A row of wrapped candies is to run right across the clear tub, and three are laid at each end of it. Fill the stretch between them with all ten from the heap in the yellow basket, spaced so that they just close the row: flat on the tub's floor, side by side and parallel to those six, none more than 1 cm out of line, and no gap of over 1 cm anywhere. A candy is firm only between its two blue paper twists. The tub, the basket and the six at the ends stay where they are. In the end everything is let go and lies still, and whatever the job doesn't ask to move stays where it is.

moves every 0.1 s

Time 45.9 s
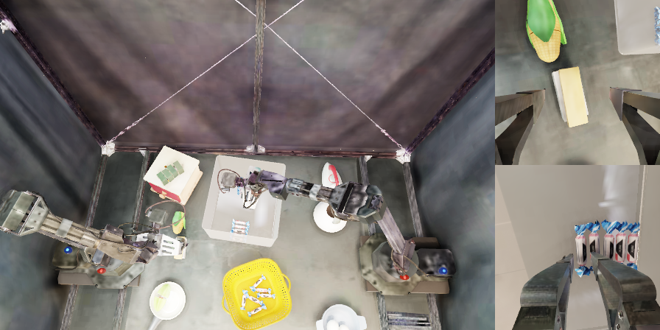C564 R499811365475596516516488598019 L441796317533587536406526524063

hold
R499495501
R498493500500500501500
R496482502502500503500
R493474503503500505500
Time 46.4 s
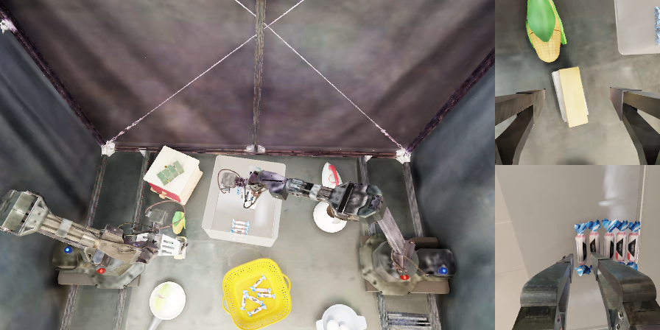C564 R499810365475596516516488598019 L441796317533587536406526524063

R494457502502500505500
R495445499502500504500
R496429493501501503500
R497418488500502502500
R498417471499502501500
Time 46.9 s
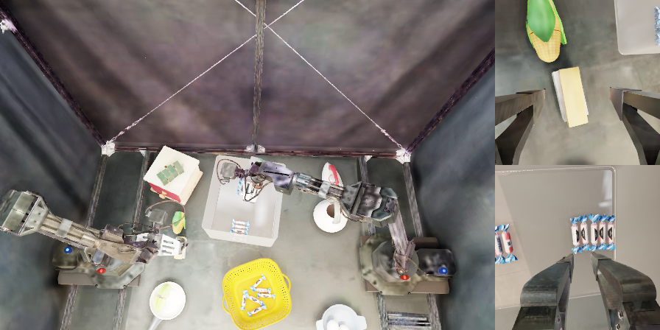C564 R500791364474595516519488598019 L441796317533587536406526524063

R500422457498503500500
R501439438498503499506
R503455427498503499506
R504474420497504499500
R508489417496504498500
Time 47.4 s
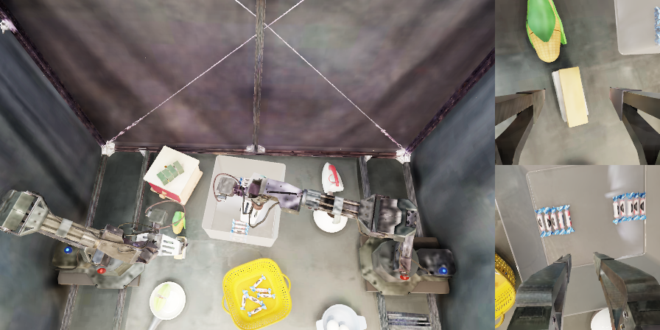C564 R501770339478597514527493596024 L441796317533587536406526524063

R510503419496504497500
R510510420496505496500
R510518422496505496500
R510522423497504497500
R509528425497504497500
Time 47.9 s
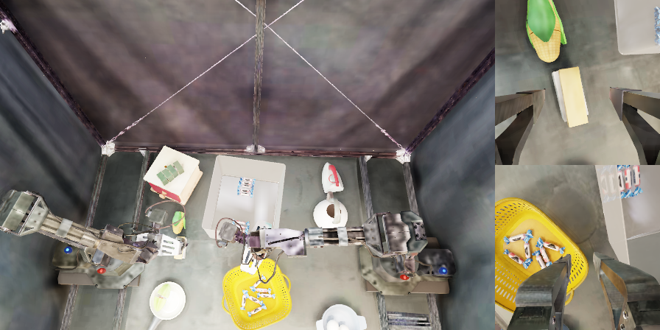C564 R504777300485599508537498593024 L441796317533587536406526524063

R509532427497503497500
R508542435497503497500
R508551440498502497500
R506552456498501497500
R505550469499500497500
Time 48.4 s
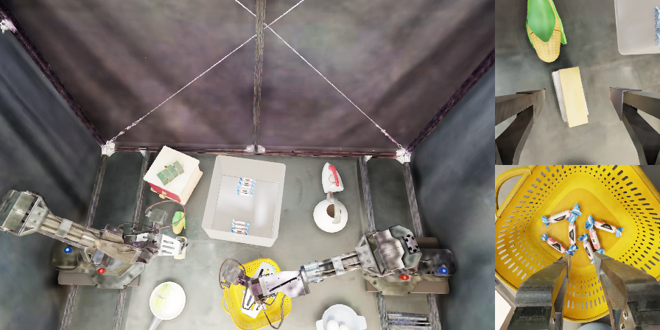C564 R507794274488599504542502591024 L441796317533587536406526524063

R503539484
R503530493
R502517497
R503510498
R503506498
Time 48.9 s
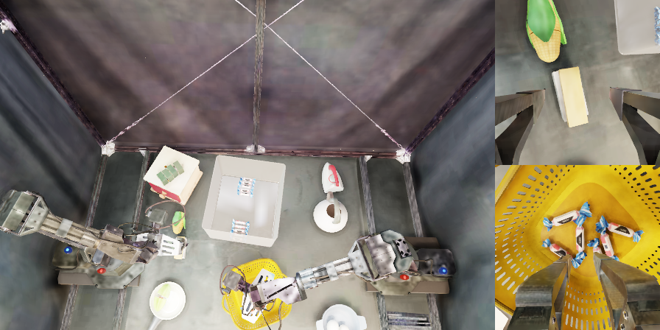C564 R507803272489599503543502590024 L441796317533587536406526524063

R503506498
R503505497
R502504498
R502504498
R502502499
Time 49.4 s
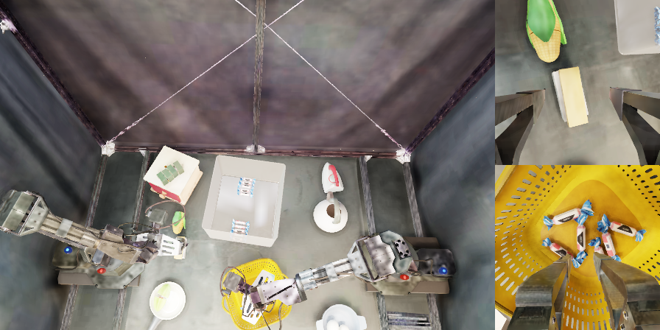C564 R507804272490599503542501591024 L441796317533587536406526524063

hold
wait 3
R499505500
R498510501500501501500
R498517500
R497520500500502501500
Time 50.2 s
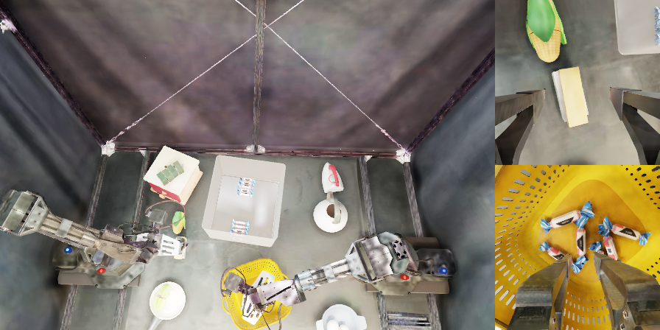C564 R507807272490599504543501590024 L441796317533587536406526524063

R498519500
R498515501
R498511501
R499509501
R498504501
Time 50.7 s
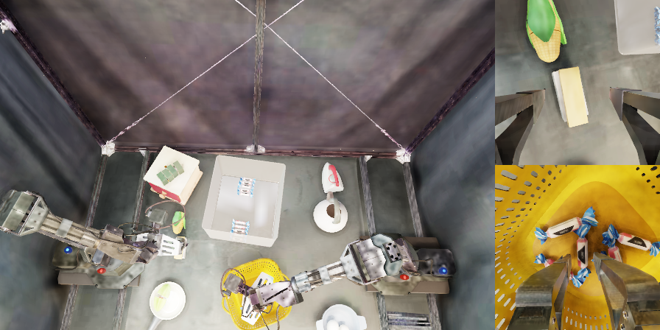C564 R507814272490599504544501590024 L441796317533587536406526524063

R498502501
hold
hold
hold
hold
R499500502500501500482
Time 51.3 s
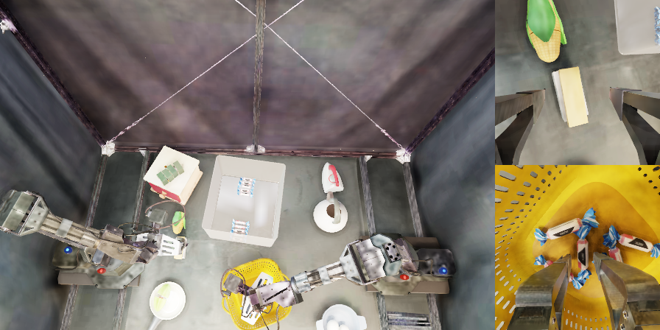C564 R507814272490599504544501590024 L441796317533587536406526524063

R499500501500500500482
R499499500500500500492
hold
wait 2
R498495499
R497491499499500502500
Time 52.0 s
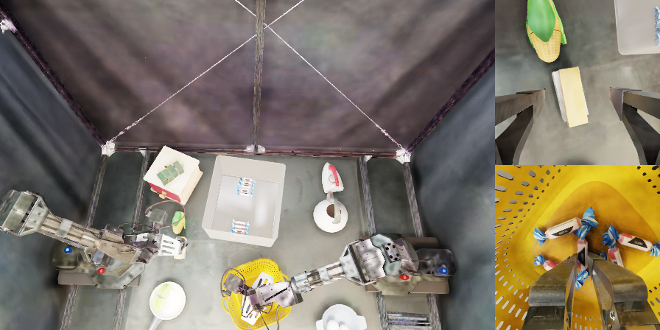C564 R507814272490599504544501590009 L441796317533587536406526524063

R494483499499500504500
R492475498498500506500
R492457503499499506491
R494445506499499505491
R493434523500497505491
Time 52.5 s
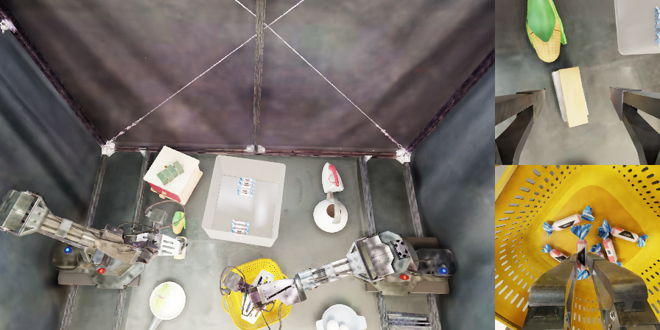C564 R506803273487599504543502590010 L441796317533587536406526524063

R492428538500496505491
R492430555500496505491
R492435564500496505491
R493444571500495505491
R493449573500494505491
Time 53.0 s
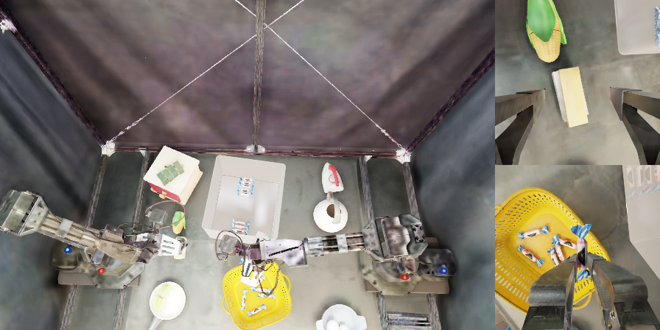C564 R503779298483598504534502594009 L441796317533587536406526524063

R494458576501494505491
R494463579501494505491
R493472580501494506491
R493483581501494505491
R493503579501494504491
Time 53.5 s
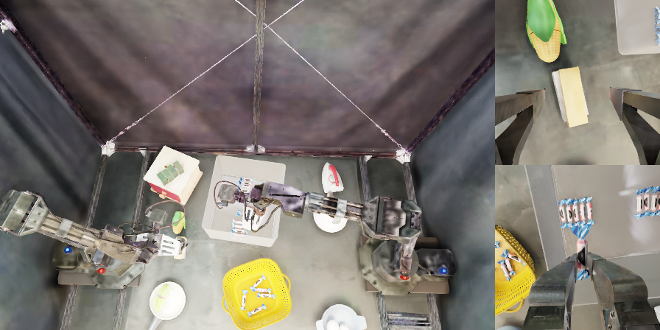C564 R501769334477597504522501597009 L441796317533587536406526524063

R493517576501495503491
R494539565500496503491
R494555553500496503491
R494566535500497503491
R497573521
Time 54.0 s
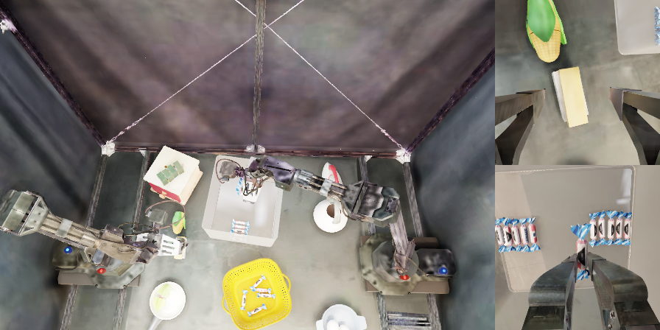C564 R500786359474597505517500599009 L441796317533587536406526524063

R498566510
R499558505
R500540503
R501527503
R501514501
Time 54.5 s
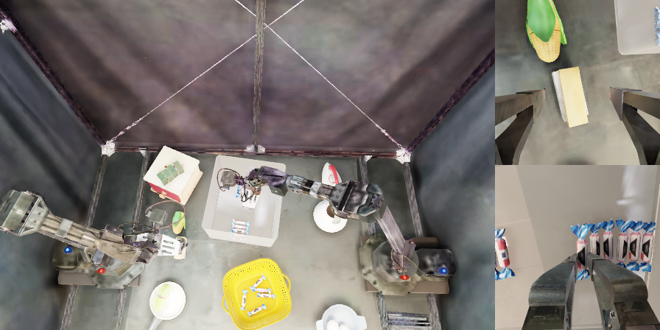C564 R499810361474596504516500599009 L441796317533587536406526524063

R501506501
hold
hold
hold
hold
R501500501500500501514
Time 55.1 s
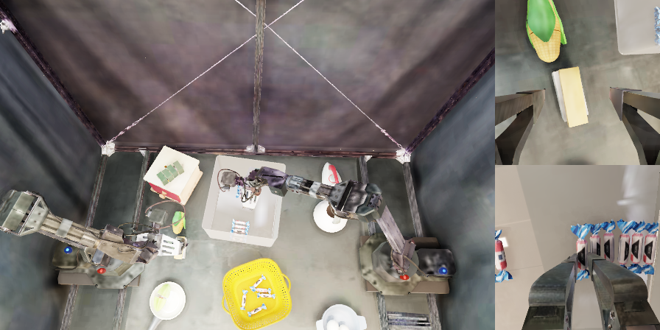C564 R499811362474596504516500599010 L441796317533587536406526524063

R501500500500500500509
R500497501500500500506
R500498500
R499498500
R499498500
R498494500501500501500
R497490501501500502500
R496481502502500504500
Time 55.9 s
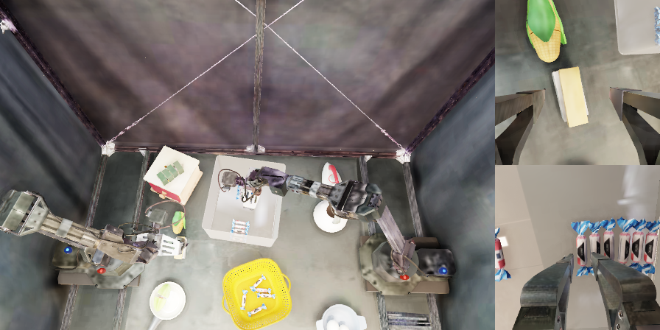C564 R499812362474596504516501599019 L441796317533587536406526524063

R493472503503500506500
R495458500502500505500
R498449499501500503500
R500434491501495501500
R499422485502491500500
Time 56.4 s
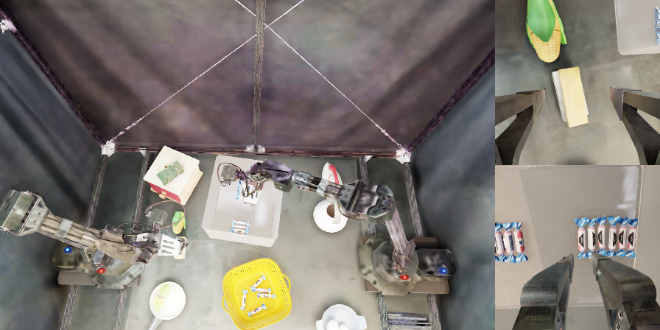C564 R499797361472596504514500599019 L441796317533587536406526524063

R502423468502485499500
R504429451502480498500
R507446434502476497506
R508460424503473497506
R512479419502472495500
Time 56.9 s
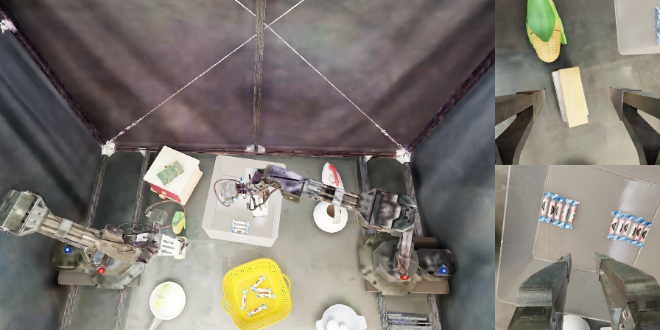C564 R502771338476597498481497598024 L441796317533587536406526524063

R515492417502472494500
R516507419502472494500
R515515420502472494500
R515527424502475495500
R515535429501478495500
